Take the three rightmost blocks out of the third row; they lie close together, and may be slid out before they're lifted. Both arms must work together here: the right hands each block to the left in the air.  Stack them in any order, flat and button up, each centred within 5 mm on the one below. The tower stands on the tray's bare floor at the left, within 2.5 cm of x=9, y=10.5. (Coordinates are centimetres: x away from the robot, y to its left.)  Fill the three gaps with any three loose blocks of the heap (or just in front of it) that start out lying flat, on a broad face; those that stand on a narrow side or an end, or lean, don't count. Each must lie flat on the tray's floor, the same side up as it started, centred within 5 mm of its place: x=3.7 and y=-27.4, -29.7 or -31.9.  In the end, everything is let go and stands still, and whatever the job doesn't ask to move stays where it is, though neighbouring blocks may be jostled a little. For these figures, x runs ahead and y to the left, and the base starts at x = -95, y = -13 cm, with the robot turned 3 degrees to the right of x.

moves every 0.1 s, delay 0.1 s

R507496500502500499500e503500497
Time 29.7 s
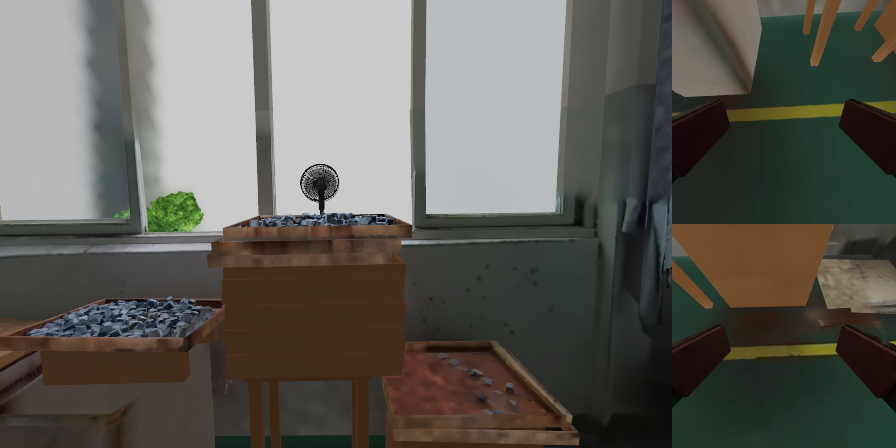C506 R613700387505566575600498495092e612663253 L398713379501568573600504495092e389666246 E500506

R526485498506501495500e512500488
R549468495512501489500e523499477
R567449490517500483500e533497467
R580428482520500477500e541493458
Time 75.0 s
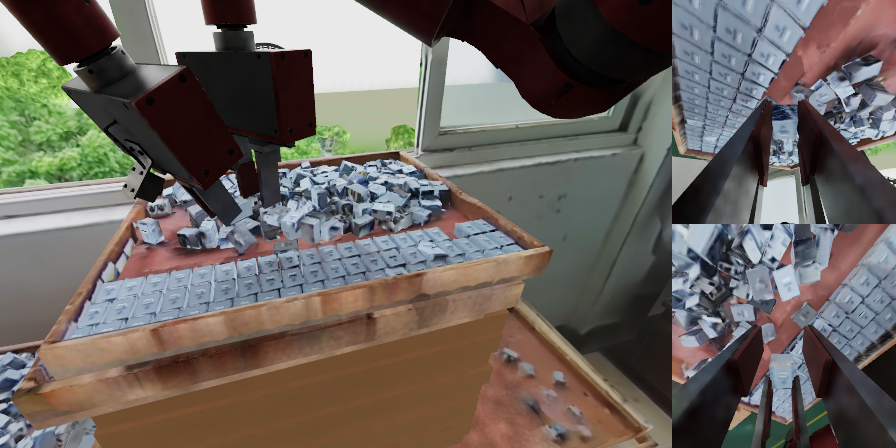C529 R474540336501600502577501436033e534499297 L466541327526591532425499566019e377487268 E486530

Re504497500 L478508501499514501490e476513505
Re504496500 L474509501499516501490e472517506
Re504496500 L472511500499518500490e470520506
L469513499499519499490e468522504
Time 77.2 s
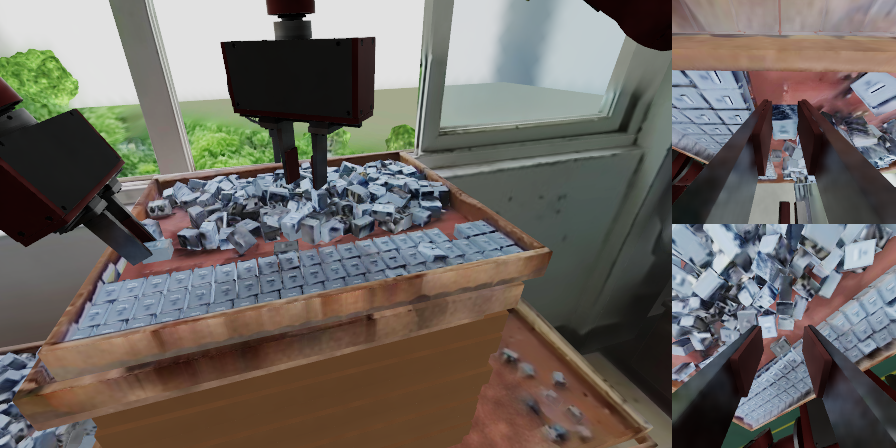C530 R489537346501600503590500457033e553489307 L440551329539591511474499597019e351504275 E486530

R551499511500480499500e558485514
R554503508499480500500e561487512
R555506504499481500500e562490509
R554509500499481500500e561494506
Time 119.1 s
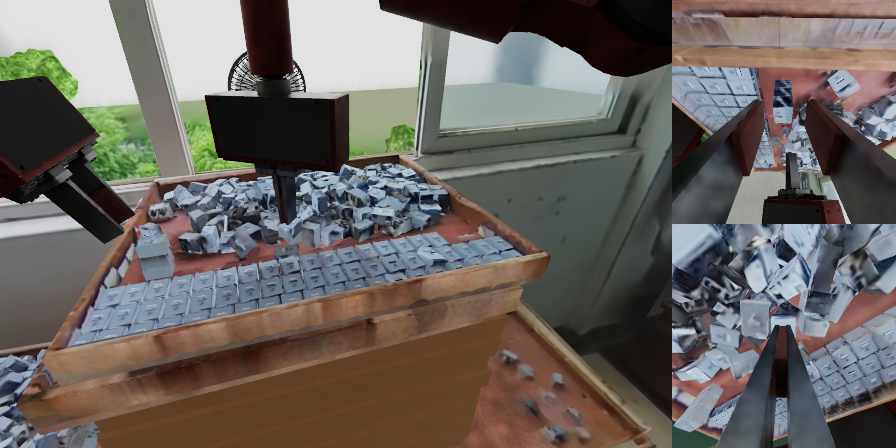C530 R480550346500600500593500463000e547493309 L435542329540591510474501596034e351502273 E486530

R500499498500500500530 L499496500
R499498496500501500530 L498496499
R499498495500501500512 L498496499
R499498496 L499496500
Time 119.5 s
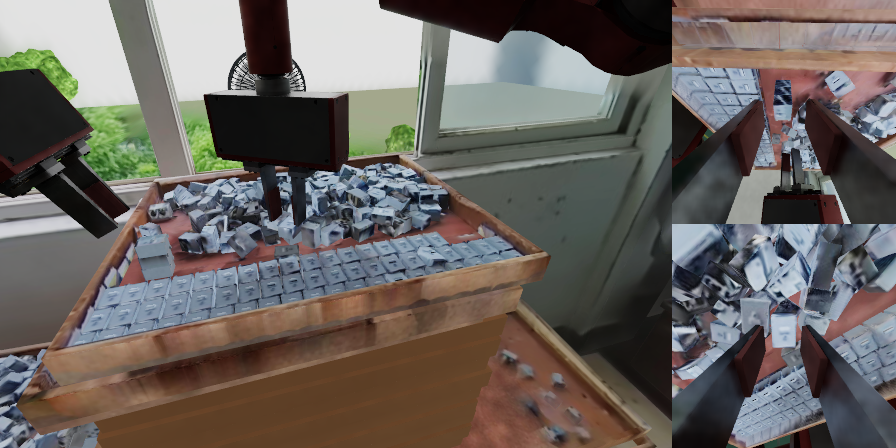C530 R480550345500600500593500463030e547493309 L434541329540591510474501596033e351501272 E486530

R499498497 L499496500
R499498497 L499497499
R499499497 L499498499
R499499497 L499498500
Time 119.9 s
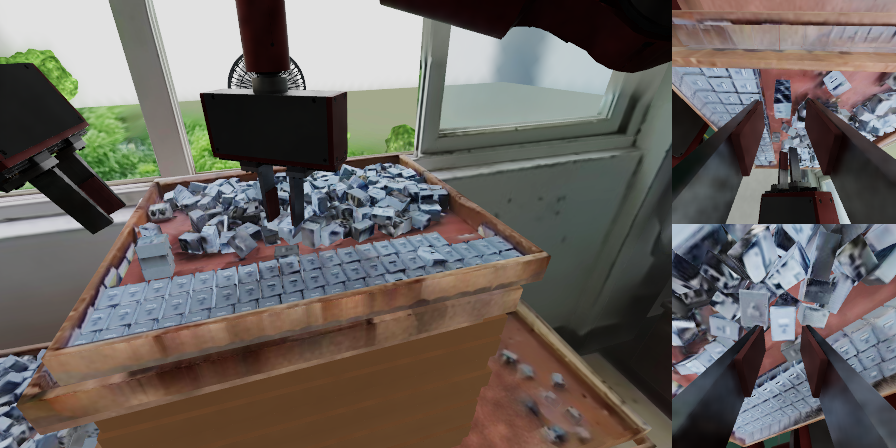C530 R479549344500600500593500463030e547493308 L434539329540591510474501596033e351501272 E486530

R499499498 L499497500
R499498498 L499497500
R499498497 L499497500
R499499497 L499497499
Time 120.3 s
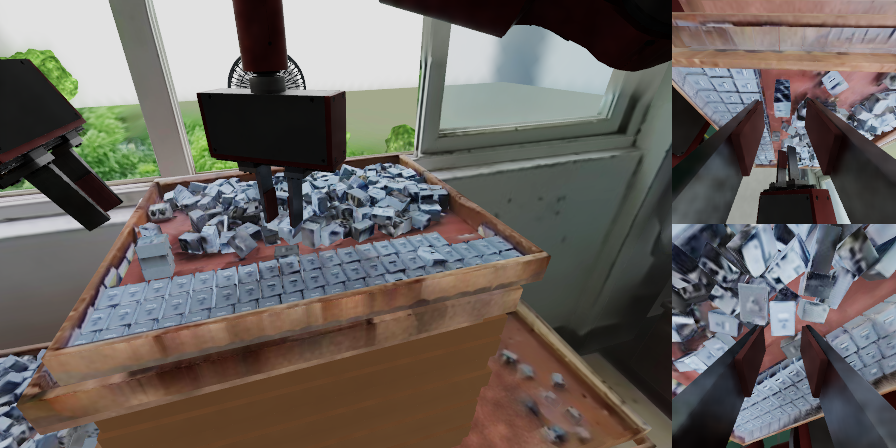C530 R479549343500600500593500463030e547492308 L433538329540591510474501596033e351501271 E486530

R499499497 L499497499
R499499497 L500498500
R499499497 L500498500
R499499497 L499497500
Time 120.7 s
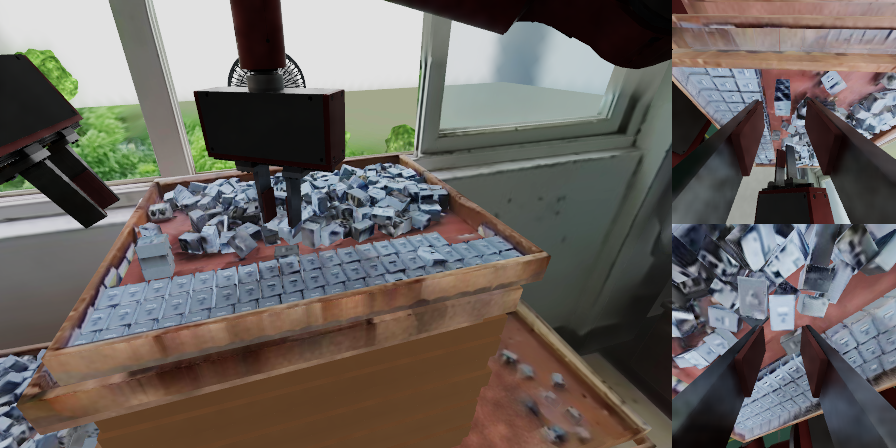C530 R479549341500600500593500462030e547492307 L433537328540591510474501596033e351500271 E486530

R499499498 L499498500
hold
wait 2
R500504500
R500508500
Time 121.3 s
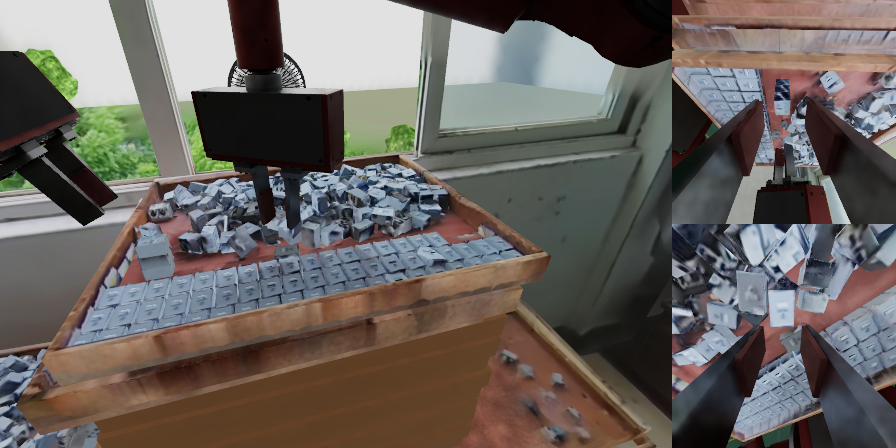C530 R478549341500600500593500463030e547492307 L433537328540591510474501596033e351500271 E486530

R500510500
R500510500
R500505500
R501502502
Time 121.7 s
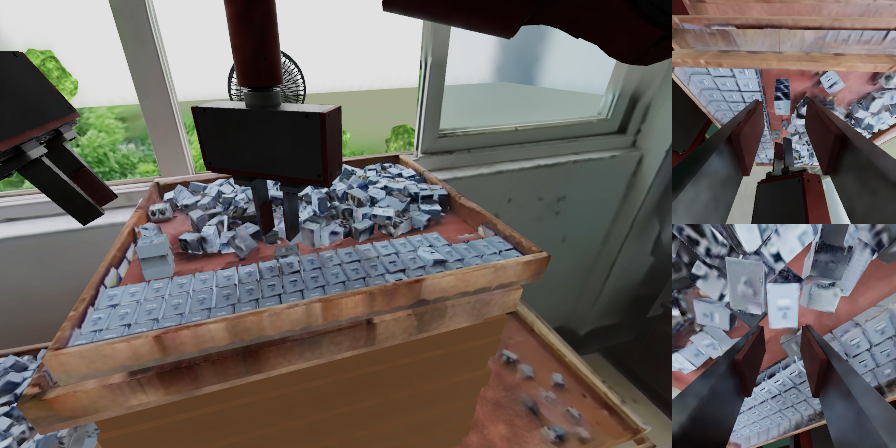C530 R478552340500600500593500463030e548492308 L433537328540591510474501596033e351500271 E486530

R502502503
R501502503
R501501504
R501500503500500500470
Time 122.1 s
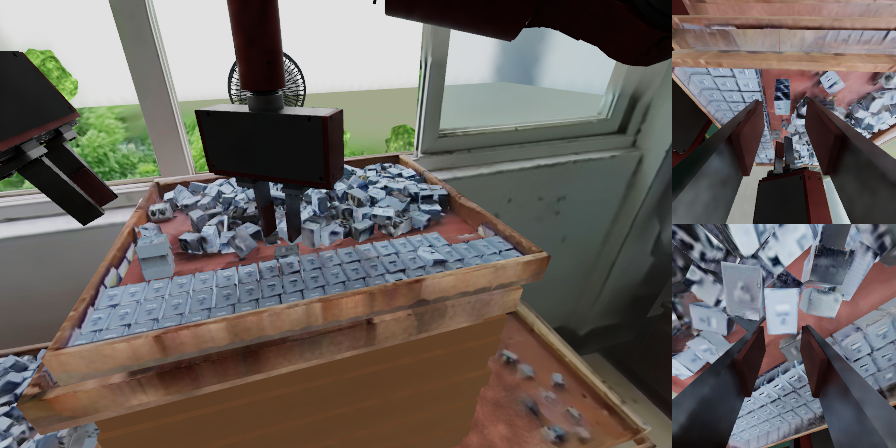C530 R478553341500600500593500463030e548492308 L433537328540591510474501596033e351500271 E486530

R500500500500500500470
R500500500500500500482
R500500500500500500482
R500500500500500500482
R500495500
R500491500
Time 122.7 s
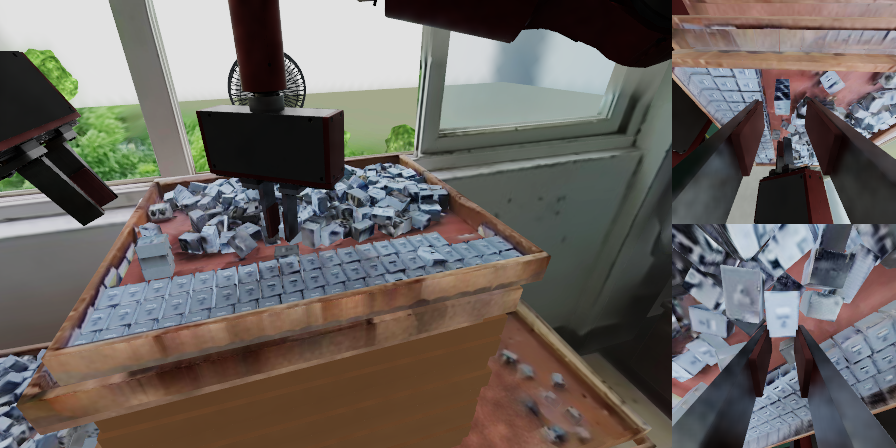C530 R479553341500600500593499463019e548492309 L433537328540591510474501596033e351500271 E486530

R500490500
R500489500
R500491500500496500490
R500493500500492500490
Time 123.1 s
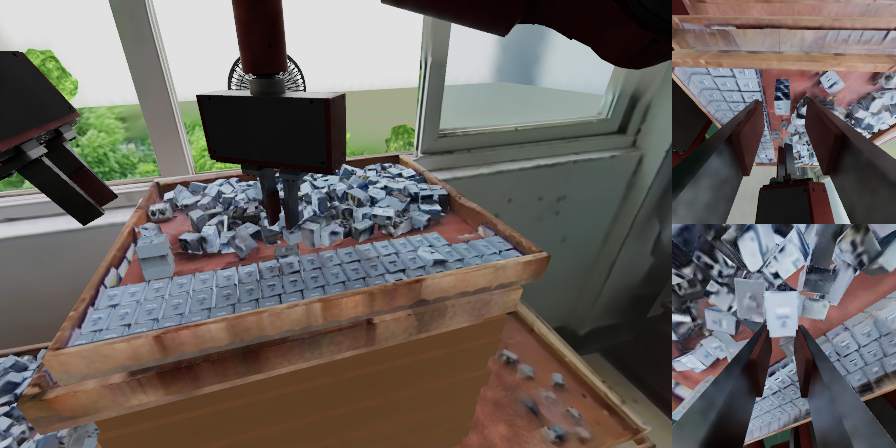C530 R479549342500600499593500464019e547492308 L433537328540591510474501596033e351500271 E486530

R500494500500491501490
R499494500500490501490
R499496499500494500490
hold
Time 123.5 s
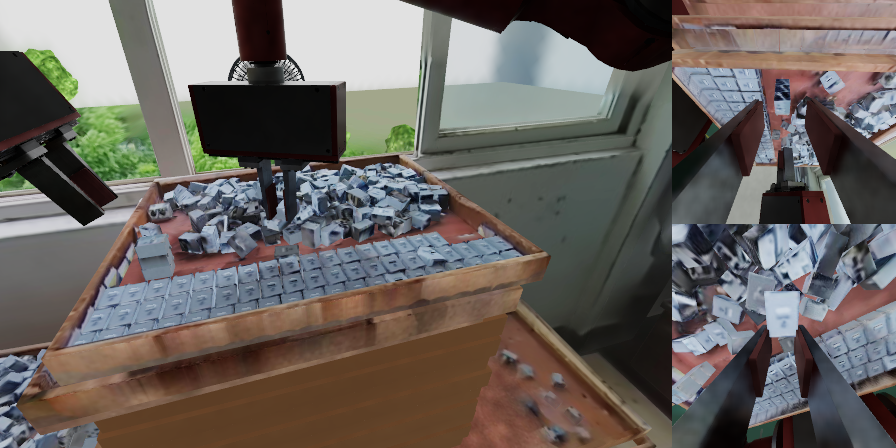C530 R479547342500600499597500476019e546492307 L433537328540591510474501596033e351500271 E486530

hold
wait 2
R504499502e503499502
R515496506500497500490e514494506
R529493511500493500490e529489510
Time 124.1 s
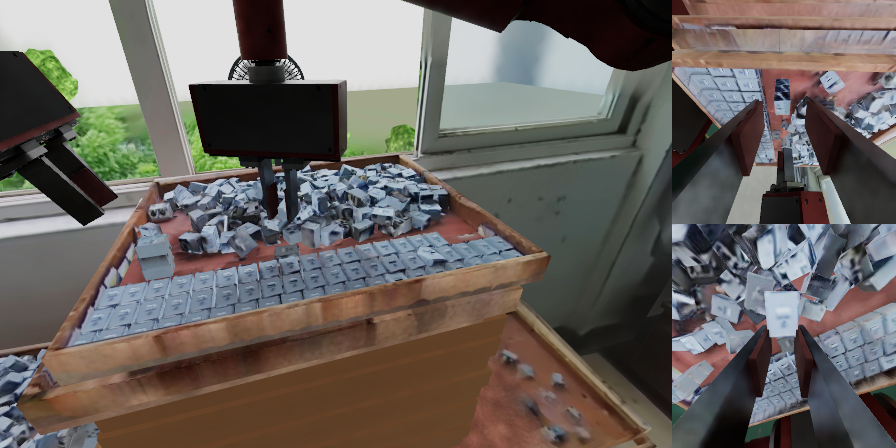C530 R480546342500600499598500478019e548492308 L433537328540591510474501596033e351500271 E486530

R543491515501491499490e544485513
R555492515501489499490e556483514
R563494513500487500490e566483513
R568497509500487501490e572486510
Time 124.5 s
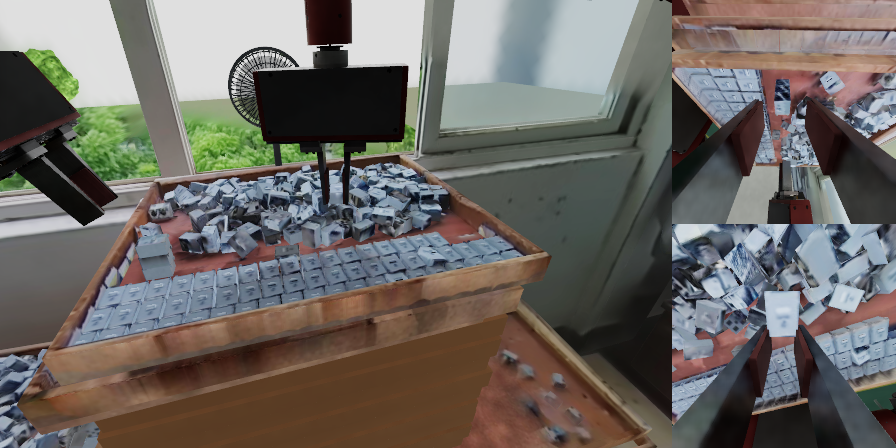C530 R500544347501600500600499494019e567486312 L433537328540591510474501596033e351500271 E486530

R569501504500486501490e574491507
R565505499499486501490e569496503
R559508495499488501490e563500500
R550509493499490501490e555503498
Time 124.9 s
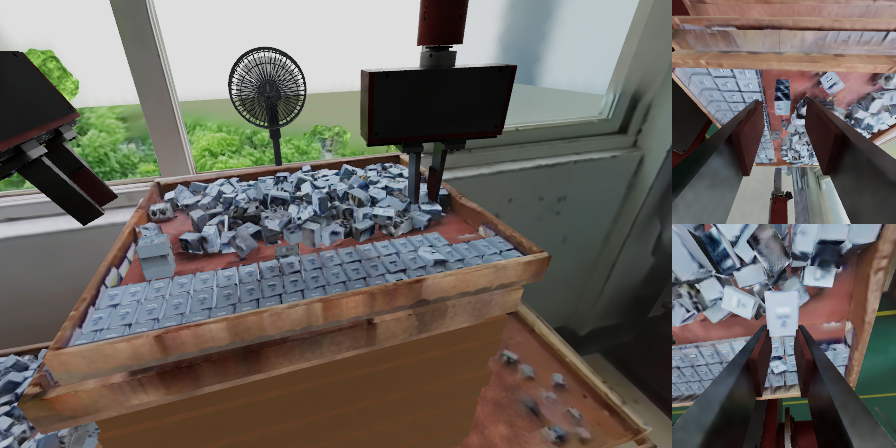C530 R528545347501600500599499515019e596483314 L433537328540591510474501596033e351500271 E486530

R537508493500492501490e541504497
R522505495500495500490e525503498
R509502498e509501499
hold
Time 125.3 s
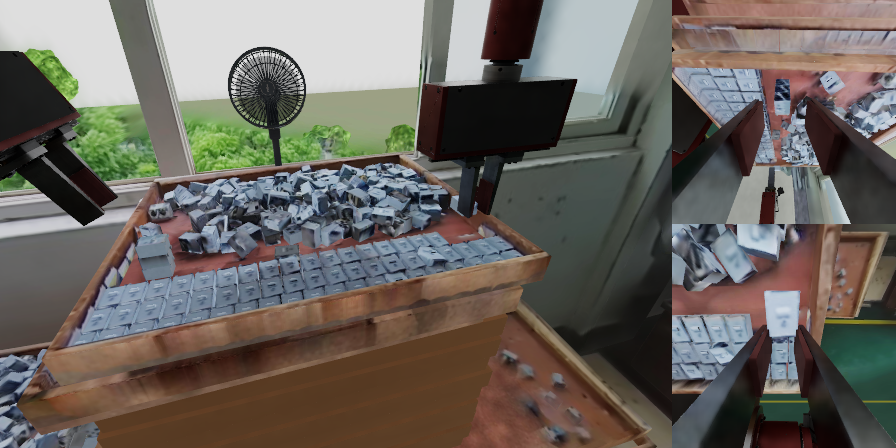C530 R541548344500600499597500524019e612484313 L433537328540591510474501596033e351500271 E486530

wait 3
R500501500
R500502500
R500503500
R500503500
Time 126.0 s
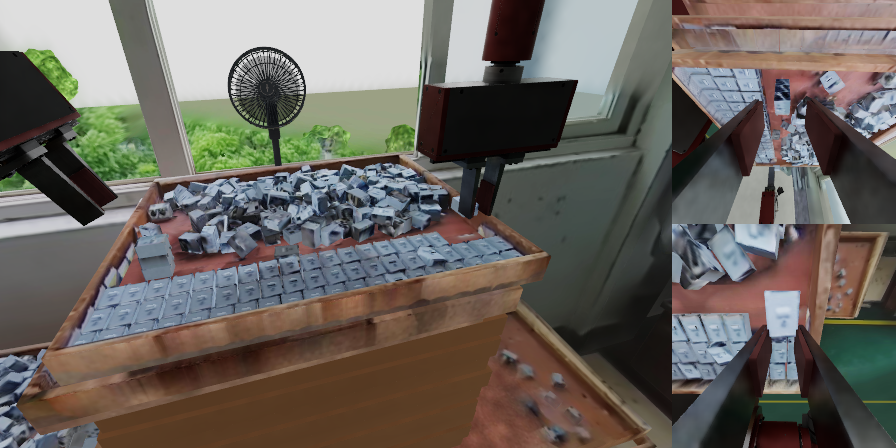C530 R541549344500600499597500525019e612484313 L433537328540591510474501596033e351500271 E486530

R500503500
R500503500
hold
hold
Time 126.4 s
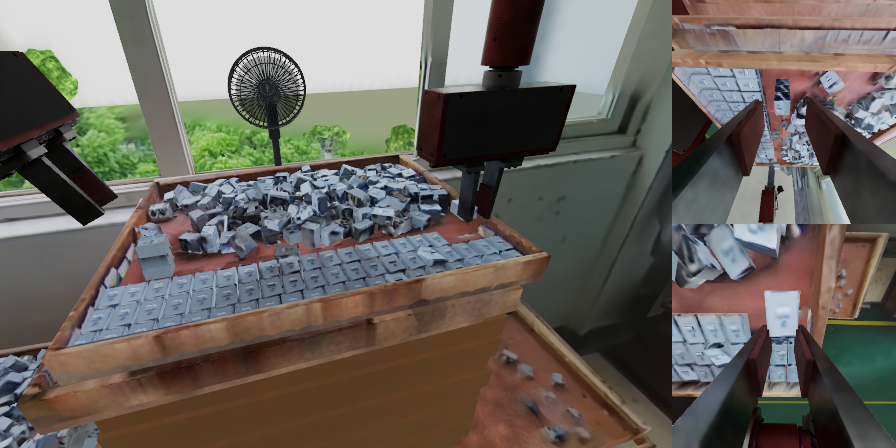C530 R541550344500600499597500526019e612484313 L433537328540591510474501596033e351500271 E486530

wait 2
R500503501
R500506502
R500506502
R500506501
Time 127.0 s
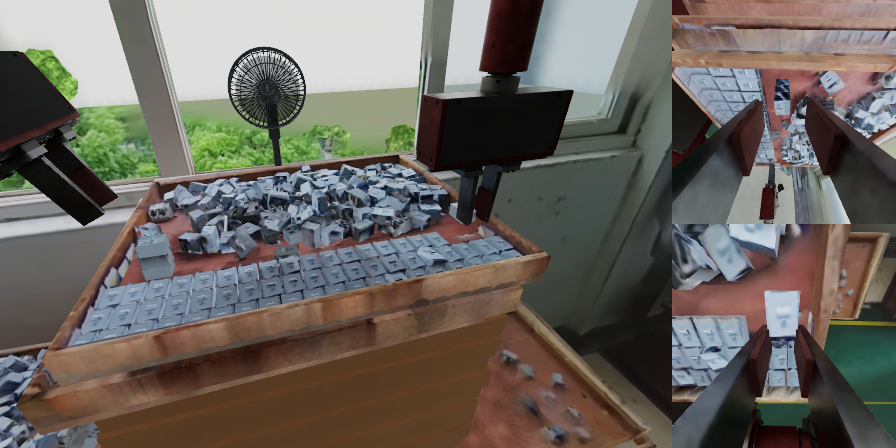C530 R541551344500600499597500526019e612484314 L433537328540591510474501596033e351500271 E486530

R500508501
R500509500
R500510500
R500510500
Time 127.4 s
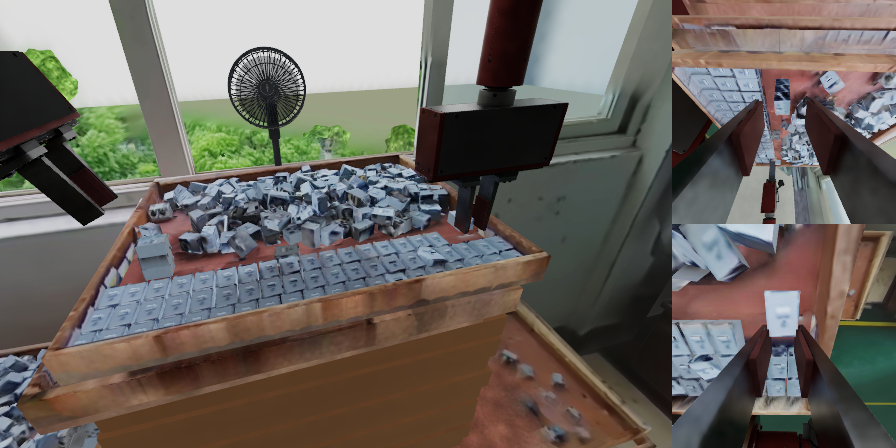C530 R541555345500600499597500526019e613485314 L433537328540591510474501596033e351500271 E486530

R500507500
R500505500
R500503500500500500514
R500501500500500500508
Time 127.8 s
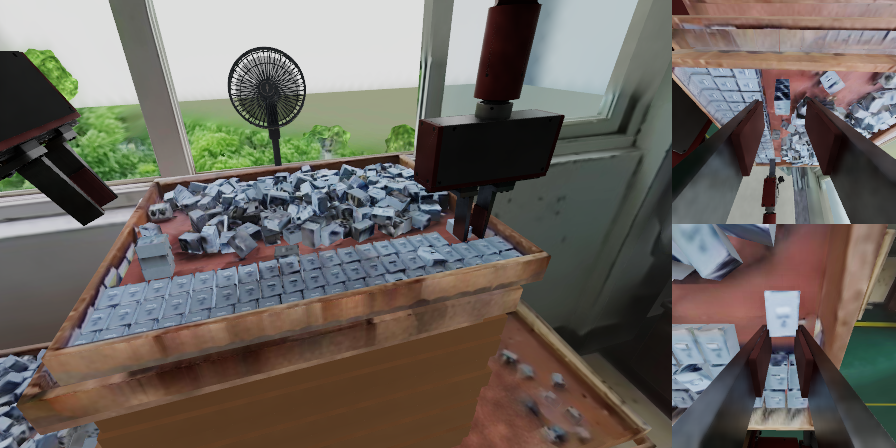C530 R541558345500600499597500526022e613486315 L433537328540591510474501596033e351500271 E486530

hold
hold
hold
hold
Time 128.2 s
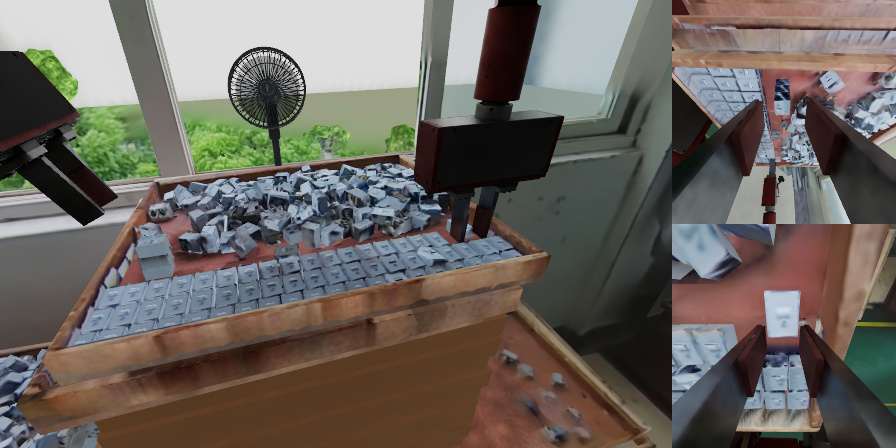C530 R541558345500600499597500526027e613486315 L433537328540591510474501596033e351500271 E486530

hold
R500494500
R500488500
R500486500
R500486500
R498494504500500500473
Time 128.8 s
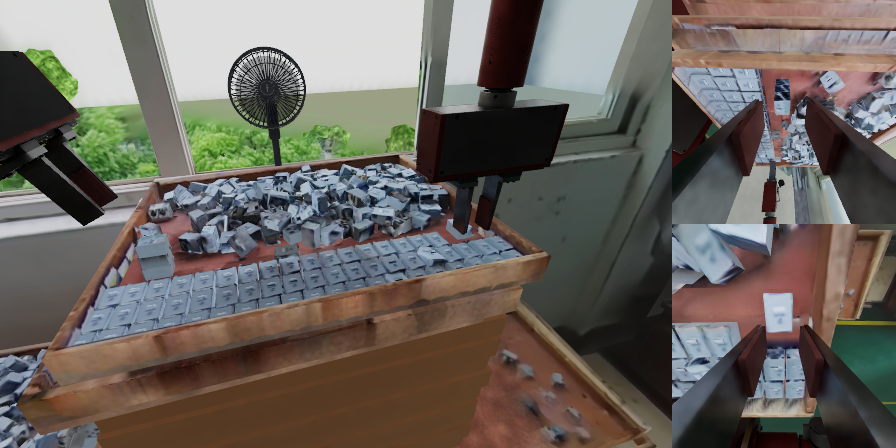C530 R542554345500600499597500525027e613485315 L433537328540591510474501596033e351500271 E486530

R496501508500500500473
R496504509
R496504509
R496504509
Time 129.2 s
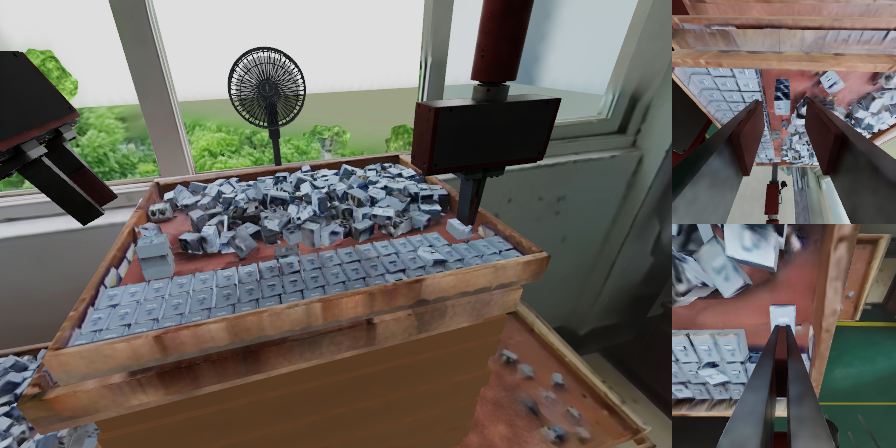C530 R540554348500600499597500525000e611486316 L433537328540591510474501596033e351500271 E486530

R496503509
R498503505
R500504501
R500503500
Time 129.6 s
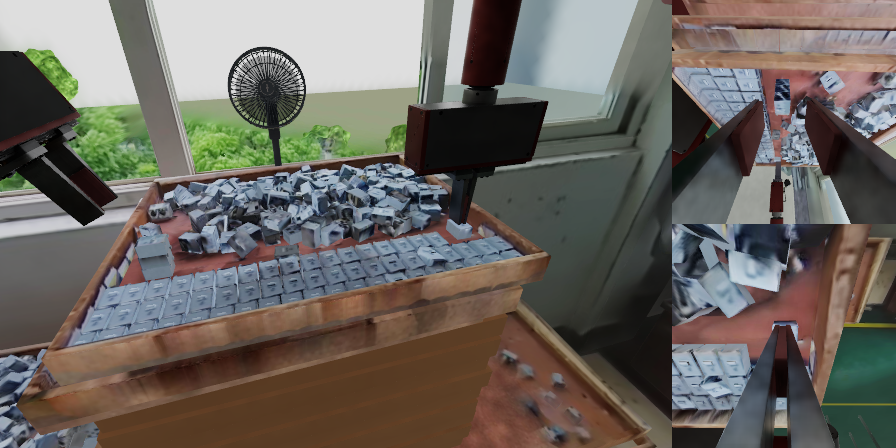C530 R539555351500600499597500525000e609487318 L433537328540591510474501596033e351500271 E486530

R500503500
R503502498
R506500495
R507500494
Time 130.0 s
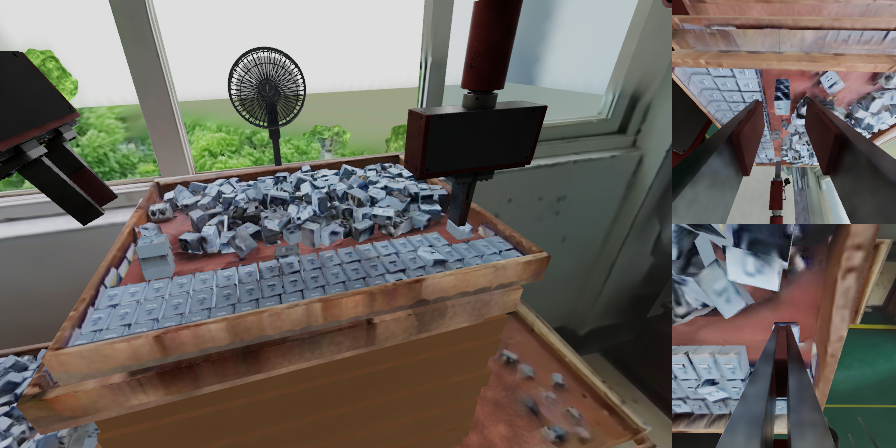C530 R539556350500600500597500525000e610487317 L433537328540591510474501596033e351500271 E486530

R507500494
R507500494
R508500494
R508500494
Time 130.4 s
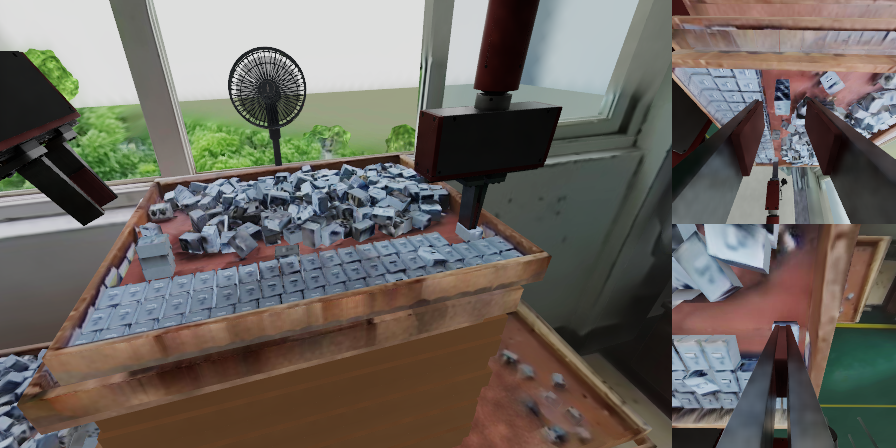C530 R542556348500600500597500525000e613486316 L433537328540591510474501596033e351500271 E486530

R507500493
R504500496
R502496499
R501492500
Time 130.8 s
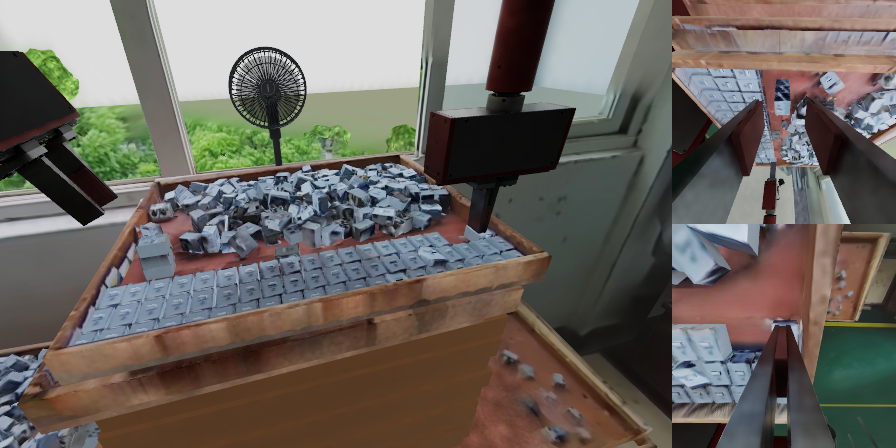C530 R544556346500600500597500525000e616486314 L433537328540591510474501596033e351500271 E486530

R500491500
R499491500
R500491500
R500491500
